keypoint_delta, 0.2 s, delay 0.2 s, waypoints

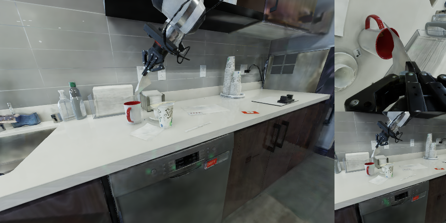R -107 -7 591, -64 75 16, -71 -66 24, 2. Camera 252, -1 31 95, 100 4 0

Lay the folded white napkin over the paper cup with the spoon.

R584538470445444504459444496
